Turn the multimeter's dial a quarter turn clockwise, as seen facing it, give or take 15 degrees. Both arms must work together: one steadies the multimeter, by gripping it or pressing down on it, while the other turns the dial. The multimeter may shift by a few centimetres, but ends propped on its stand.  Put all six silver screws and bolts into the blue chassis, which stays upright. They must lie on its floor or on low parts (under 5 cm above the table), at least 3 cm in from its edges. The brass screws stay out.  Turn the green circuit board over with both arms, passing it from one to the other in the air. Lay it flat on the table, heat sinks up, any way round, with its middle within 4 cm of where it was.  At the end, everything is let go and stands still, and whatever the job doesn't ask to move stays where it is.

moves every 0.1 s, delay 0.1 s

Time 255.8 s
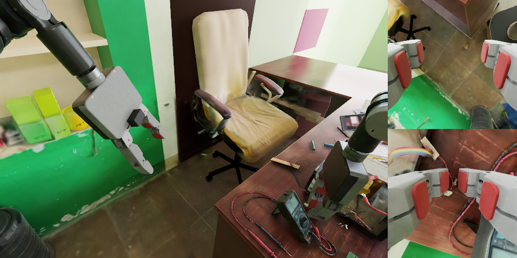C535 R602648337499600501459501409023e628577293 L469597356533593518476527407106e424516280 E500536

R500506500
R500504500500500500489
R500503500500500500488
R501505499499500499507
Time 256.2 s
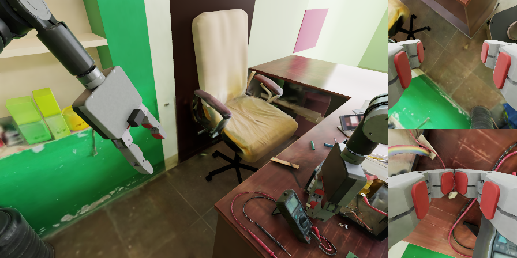C535 R602650338499600501459501409008e628578292 L469597356533593518476527407106e424516280 E500536

R500503499
hold
hold
R501496499
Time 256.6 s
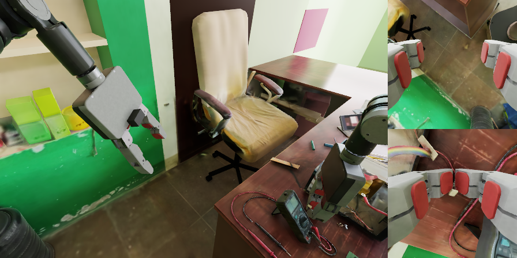C535 R602650338500600501459501409008e628578292 L469597356533593518476527407106e424516280 E500536

R502491499
R505480498
R509471497
R505468499
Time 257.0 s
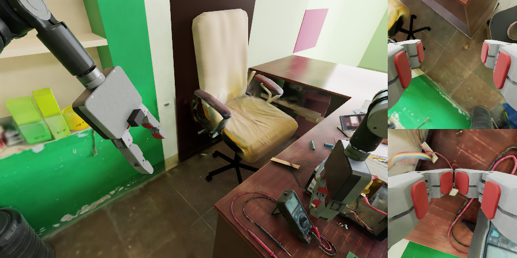C535 R604645336500600500459500409008e628575293 L469597356533593518476527407106e424516280 E500536

R501468501
R503481500502501499500
R507494498503502498500
R507498497502501497500
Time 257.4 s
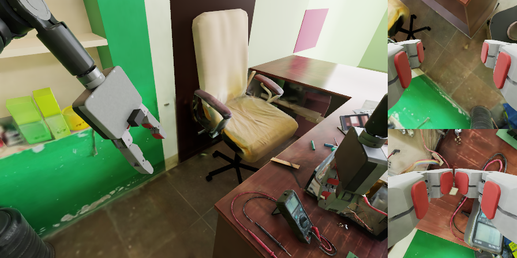C535 R606634336501600502458502409008e628569294 L469597356533593518476527407106e424516280 E500536

R507499497502501497500
R506499498502502498500
R506499498502502498500
R506500498e499507499
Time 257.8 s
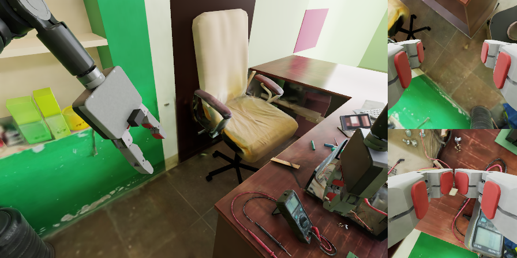C535 R608633334504600505456507411008e630571293 L469597356533593518476527407106e424516280 E500536

R505500498501501499500e498506499
R504499498502501498500
R503499499
R503500499501501499500
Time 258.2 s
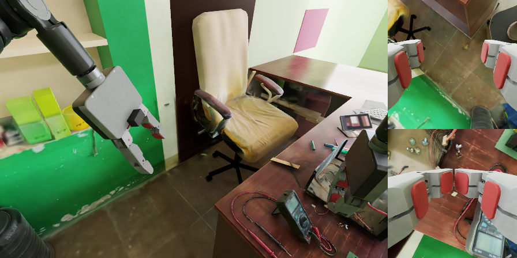C535 R611633334507599507455510411008e630572293 L469597356533593518476527407106e424516280 E500536

R503500499
R503500499
R503500499501500499500
R502500499
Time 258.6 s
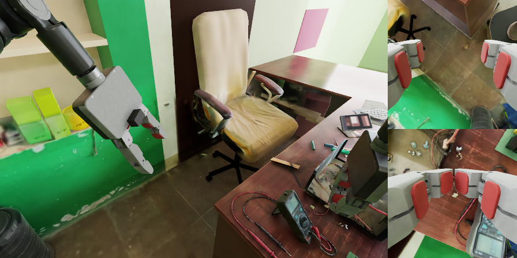C535 R612633333508599508454511412008e630573293 L469597356533593518476527407106e424516280 E500536

R501500499500501499500
R504498498505505494500
R507495498510507488500e497503502
R502497499506503493500e500499501
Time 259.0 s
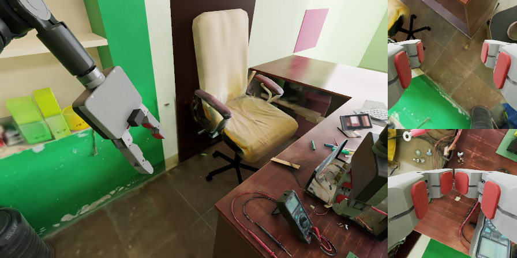C535 R614632332516598513450520416008e630574293 L469597356533593518476527407106e424516280 E500536

hold
hold
hold
R504502504
R508503509
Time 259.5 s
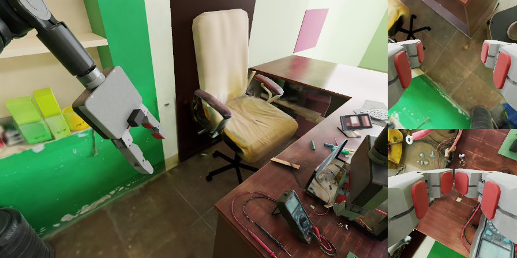C535 R615632332520597516450524417008e630574293 L469597356533593518476527407106e424516280 E500536

R510503509
R510503509
R510503509
R510503509
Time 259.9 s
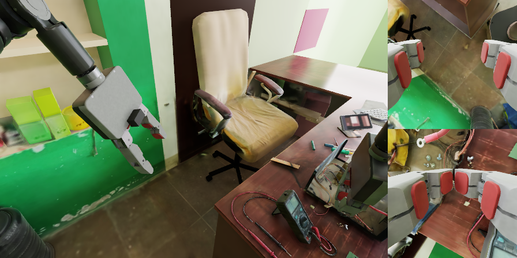C535 R619633336520597516450524417008e632573292 L469597356533593518476527407106e424516280 E500536

R510503509
R510502509
R506501505
R505503506
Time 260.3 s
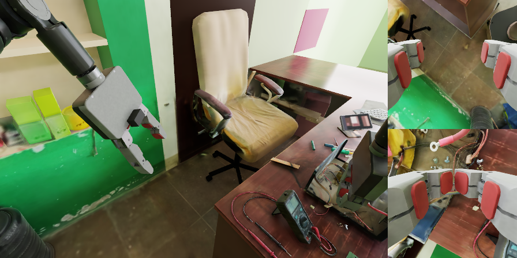C535 R623634340520597516450524417008e634572291 L469597356533593518476527407106e424516280 E500536

R507505510
R508504510
R508504509
R508505510
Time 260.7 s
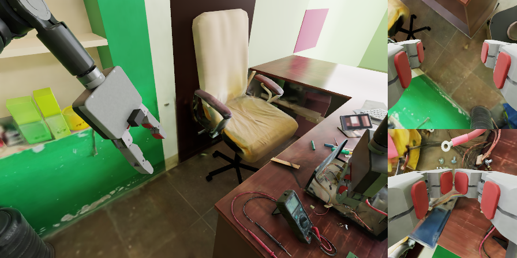C535 R626636344520597516450524417008e635572291 L469597356533593518476527407106e424516280 E500536

R509505510
R507504508
R505507506
R505510505
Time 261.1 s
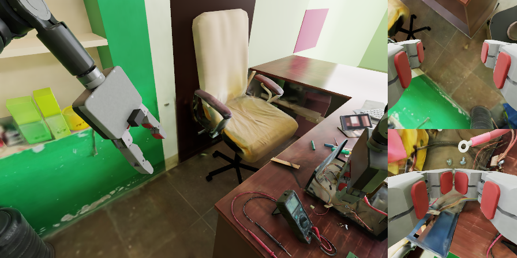C535 R629638348520597516450524417008e636571290 L469597356533593518476527407106e424516280 E500536

R505512504
R505513505
R503508503
R501503500500500500513
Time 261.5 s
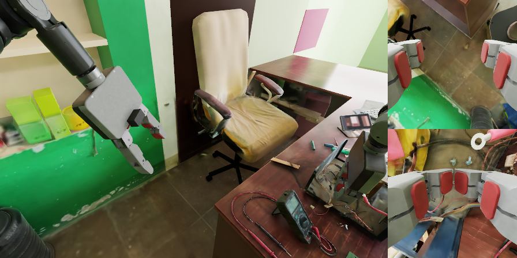C535 R630642351520597516450524417008e636573290 L469597356533593518476527407106e424516280 E500536

R500503500500500500513
R500502500500500500508
R500499500500500500509
R500496500
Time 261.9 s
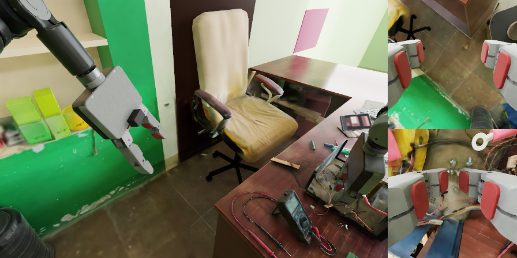C535 R631643350520597516449524417023e636573289 L469597356533593518476527407106e424516280 E500536

R500494500
R493484493
R487475487
R487483489
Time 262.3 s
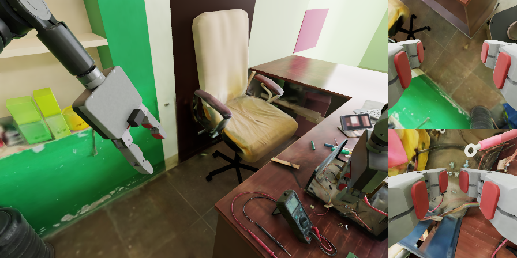C535 R630638348521597515449524417026e636572290 L469597356533593518476527407106e424516280 E500536

R489493492
R490496492
R490497491
R490497491
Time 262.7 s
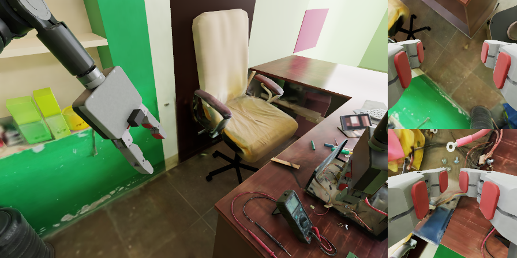C535 R625634344521597516449525417027e634571291 L469597356533593518476527407106e424516280 E500536

R491497491
R491496492
R490496492e491506504
R493498495e493506502
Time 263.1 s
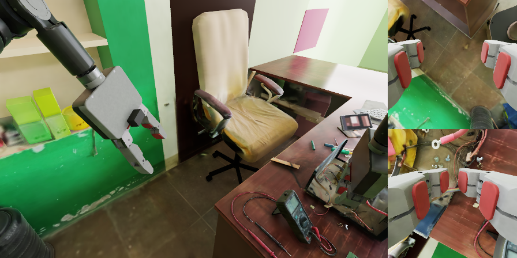C535 R621632340521597516449524417025e633571292 L469597356533593518476527407106e424516280 E500536

R497500495498492501521
R501500492496485502521
R503500491496484503506
R502500491496484502500
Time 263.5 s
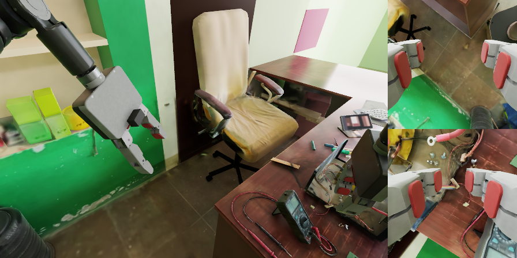C535 R620632337516598515463520409047e634572291 L469597356533593518476527407106e424516280 E500536

R502500491496484502500
R502500492496484502500
R502500496498492501505
R501500496498493501500
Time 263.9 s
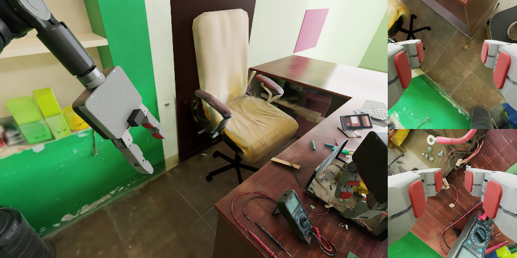C535 R620632333510599513485514402047e638571288 L469597356533593518476527407106e424516280 E500536

R501500493496488502500
R501500494497491502500
R501500496498492501500
R501500495498490501505
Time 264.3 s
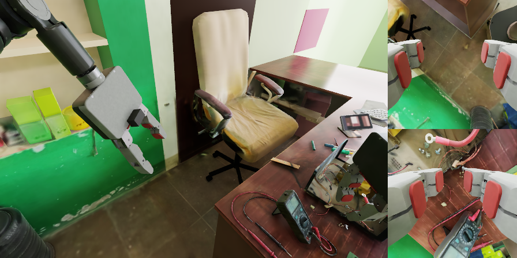C535 R621632331507599509499509400046e640570287 L469597356533593518476527407106e424516280 E500536

R501500495497491502500
R501500497498494501500
R501501497499495501500
R501502497499494501500
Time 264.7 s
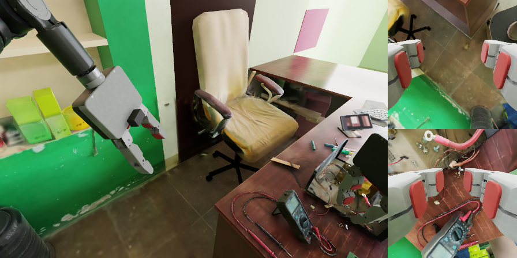C535 R621632329504600507510506401045e642570286 L469597356533593518476527407106e424516280 E500536

R501502497499495500500
R500502497498495501500
R500501497498496501500
R501501498499497500505
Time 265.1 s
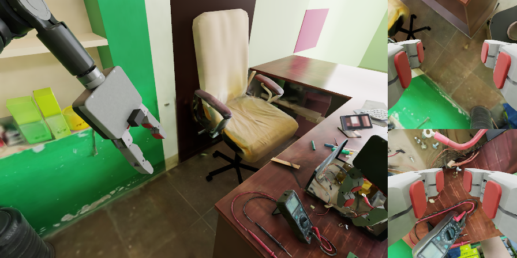C535 R621632328502600505519504402045e642570286 L469597356533593518476527407106e424516280 E500536

R500501498499496500500
R500501498
R501498496498492502500
R501496493496485503500
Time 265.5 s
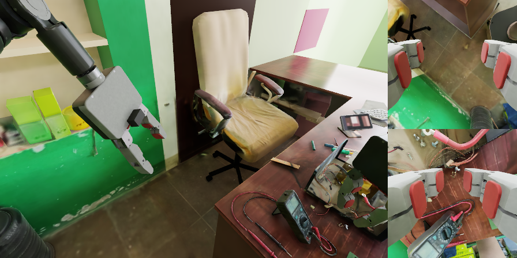C535 R621633327501600503525503403044e643569286 L469597356533593518476527407106e424516280 E500536

R501497496498492501500
hold
hold
hold
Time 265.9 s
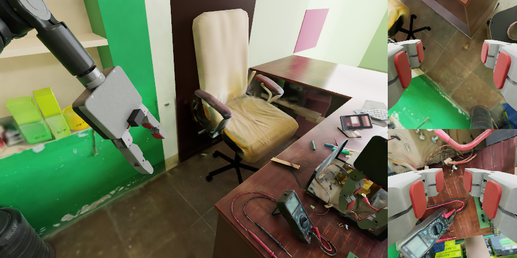C535 R621632325499600501535501406043e643568285 L469597356533593518476527407106e424516280 E500536

hold
hold
hold
hold
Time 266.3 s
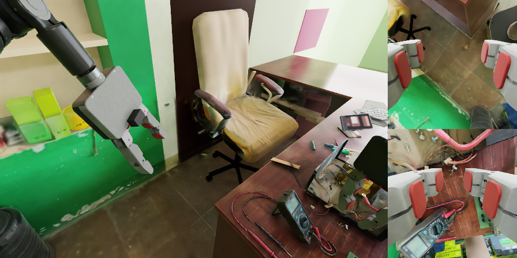C535 R621632325499600501535501406043e643568285 L469597356533593518476527407106e424516280 E500536

R500500500500500500505
hold
hold
hold
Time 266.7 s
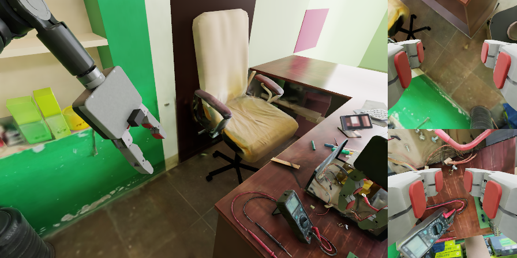C535 R621632325499600501535501406043e643568285 L469597356533593518476527407106e424516280 E500536

R500500500500500500505
hold
hold
hold
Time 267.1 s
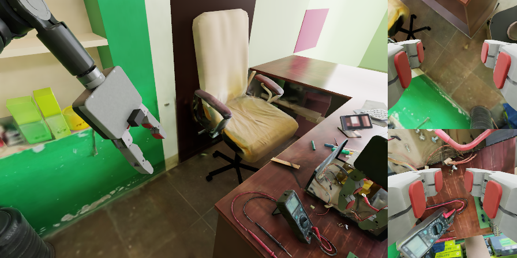C535 R621632325499600501535501406045e643568285 L469597356533593518476527407106e424516280 E500536

hold
R500500500500500500505
hold
hold
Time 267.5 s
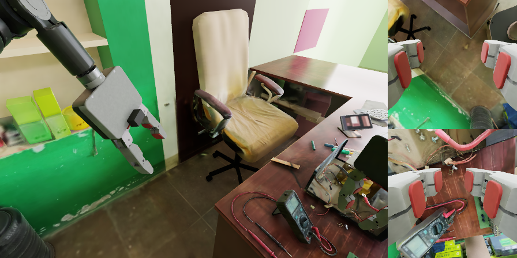C535 R621632325499600501535501406046e643568285 L469597356533593518476527407106e424516280 E500536

hold
R500501500500500500505
hold
hold
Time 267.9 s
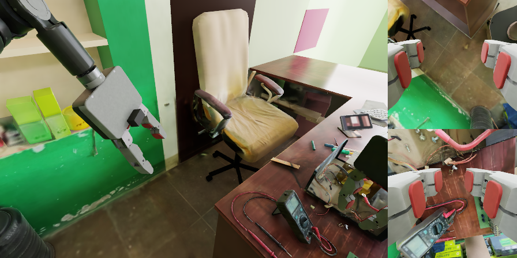C535 R621631325499600501535501406046e643568285 L469597356533593518476527407106e424516280 E500536

hold
R500500500500500500505
hold
hold
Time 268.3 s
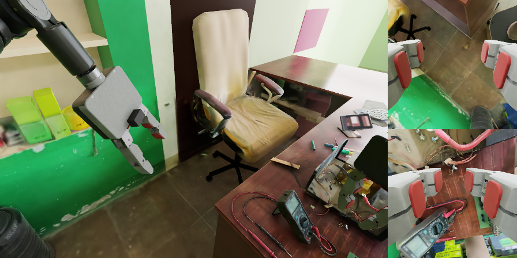C535 R621631325499600501535501406047e643568285 L469597356533593518476527407106e424516280 E500536

hold
hold
R500500500500500500505
hold
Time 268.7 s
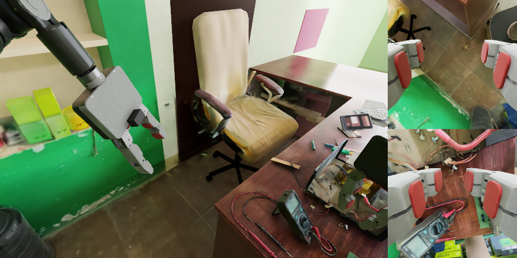C535 R621631325499600501535501406048e643568285 L469597356533593518476527407106e424516280 E500536

hold
hold
R500501500500500500505
hold
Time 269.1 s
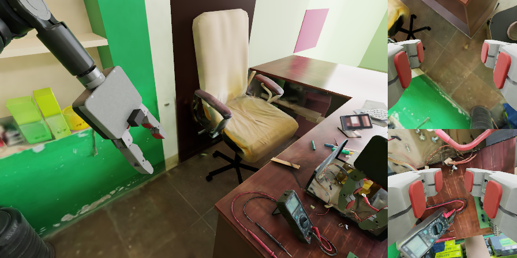C535 R621631325499600501535501406047e643568285 L469597356533593518476527407106e424516280 E500536

hold
hold
hold
R500500500500500500505
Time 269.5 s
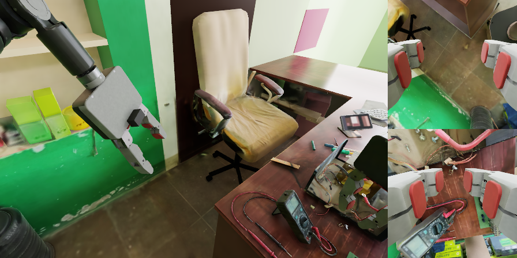C535 R621631325499600501535501406046e643568285 L469597356533593518476527407106e424516280 E500536

hold
hold
hold
R500500500500500500505
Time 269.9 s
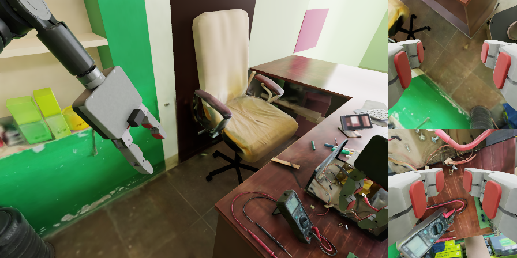C535 R621631325499600501535501406044e643568285 L469597356533593518476527407106e424516280 E500536

hold
hold
hold
R500500500500500500505
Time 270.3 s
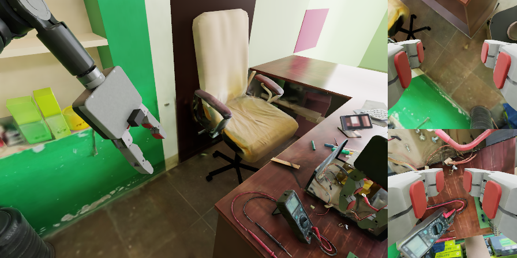C535 R621631325499600501535501406043e643568285 L469597356533593518476527407106e424516280 E500536

hold
hold
hold
hold
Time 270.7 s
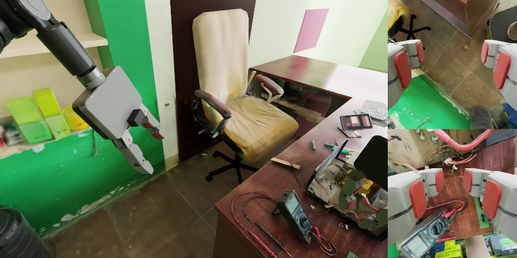C535 R621631325499600501535501406043e643568285 L469597356533593518476527407106e424516280 E500536

hold
hold
hold
hold
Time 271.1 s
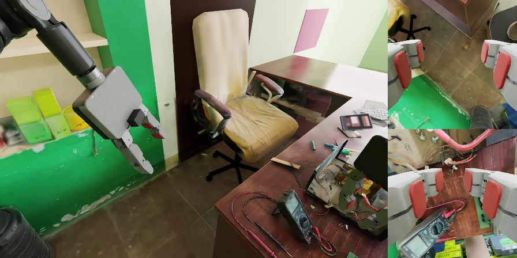C535 R621631325499600501535501406043e643568285 L469597356533593518476527407106e424516280 E500536

R500501500500500500505
hold
R500505500500501500484
R500510500500501500486
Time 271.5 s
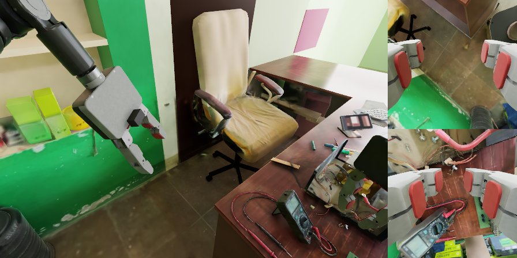C535 R621632325499600501535501406036e643568285 L469597356533593518476527407106e424516280 E500536

R501511500500501500506
R501509500
R500509499500501500500
R500508499
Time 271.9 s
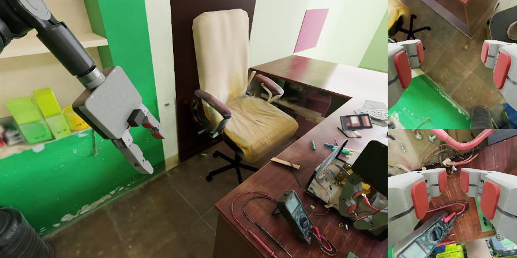C535 R621636325499600500533501406027e644570284 L469597356533593518476527407106e424516280 E500536

R500507500500502500506
R500505500500501500505
R500505499500500500494
R500505500
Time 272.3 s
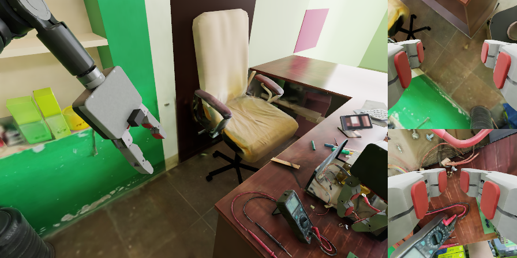C535 R621638325499600500532501405025e644572284 L469597356533593518476527407106e424516280 E500536

R500505500
R501505500
R501505500
R500504499
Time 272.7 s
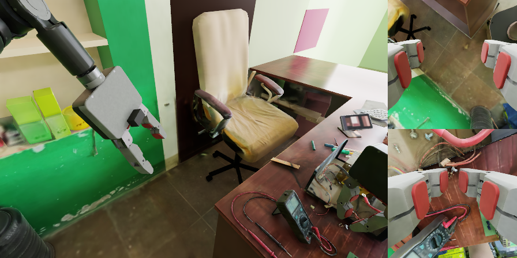C535 R622640325499600501532501405023e644573283 L469597356533593518476527407106e424516280 E500536

R500504499
R500503500
R500503500
R500503500
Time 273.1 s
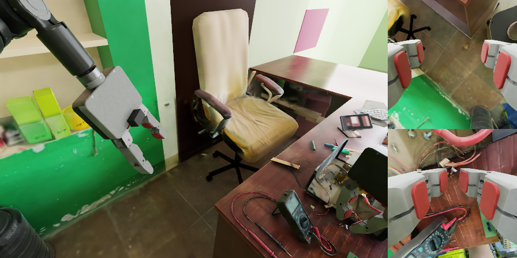C535 R622641325499600501532501405025e645574283 L469597356533593518476527407106e424516280 E500536

R500503500
R500503500
R500503500
R500503500
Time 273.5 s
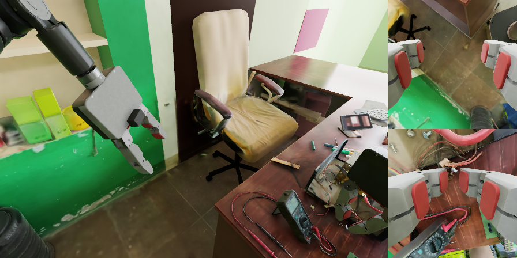C535 R622642325499600501532501405027e645575282 L469597356533593518476527407106e424516280 E500536

R500503500
R500503500
R500503500
R500503499
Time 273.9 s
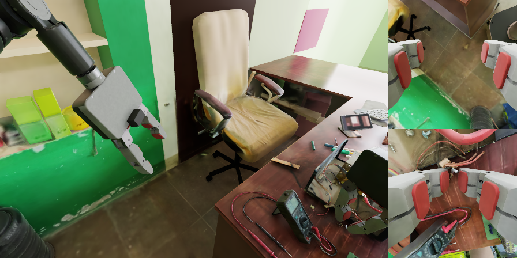C535 R621643325499600501531501405025e645576282 L469597356533593518476527407106e424516280 E500536

hold
hold
hold
hold
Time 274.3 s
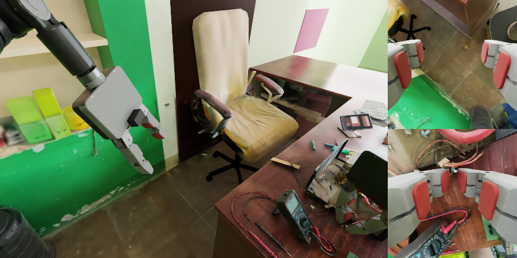C535 R621644325499600501532501405023e645576282 L469597356533593518476527407106e424516280 E500536

hold
hold
hold
hold
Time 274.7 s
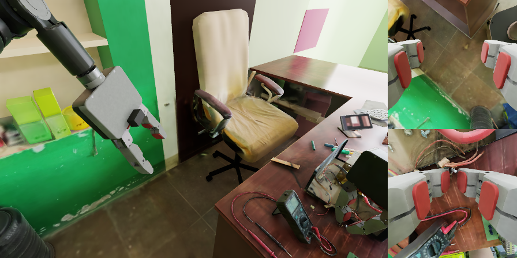C535 R621644325499600501532501405021e645576282 L469597356533593518476527407106e424516280 E500536

hold
hold
hold
hold
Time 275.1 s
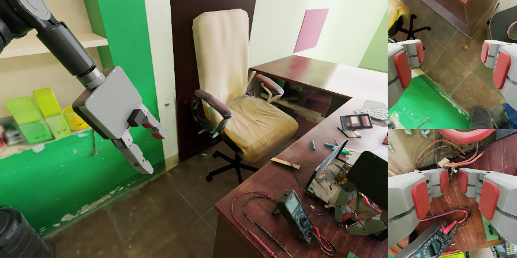C535 R621644325499600501532501405023e645576282 L469597356533593518476527407106e424516280 E500536

hold
hold
hold
hold
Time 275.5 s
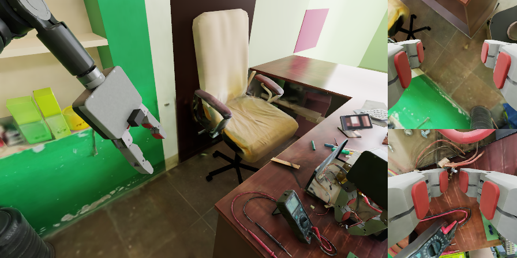C535 R621644325499600501532501405025e645576282 L469597356533593518476527407106e424516280 E500536

hold
hold
hold
hold
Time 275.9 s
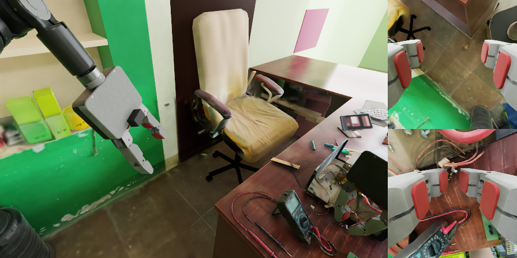C535 R621644325499600501532501405026e645576282 L469597356533593518476527407106e424516280 E500536

hold
hold
hold
hold
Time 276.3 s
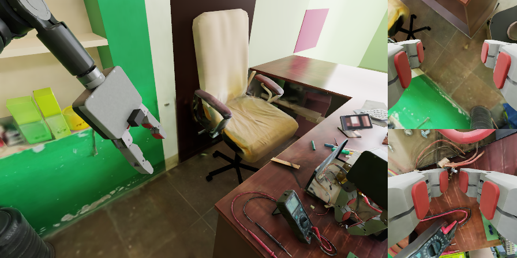C535 R621644325499600501532501405026e645576282 L469597356533593518476527407106e424516280 E500536

hold
hold
hold
hold
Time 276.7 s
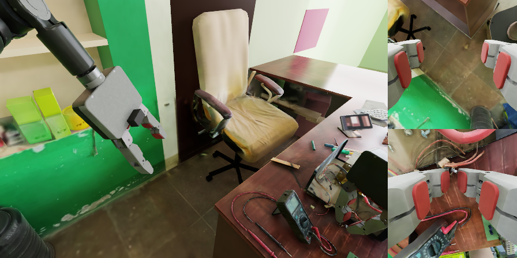C535 R621644325499600501532501405024e645576282 L469597356533593518476527407106e424516280 E500536

hold
hold
hold
hold
